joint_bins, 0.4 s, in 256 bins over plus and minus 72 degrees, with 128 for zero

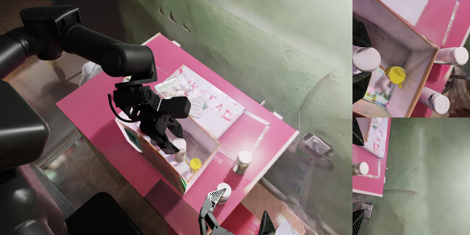R joints 23 -8 -51 -160 -32 63 37, 377 -327 241, 92 28 -27, 28 -96 -4, 95. L joints -80 25 -79 -105 118 62 47, 398 -78 101, 25 -39 -88, -85 -53 0, 38. Camera 150 -336 876, 34 37 -86, 72 -70 -1

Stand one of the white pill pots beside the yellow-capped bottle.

128 128 128 128 128 128 128 255 128 128 128 128 128 128 128 144
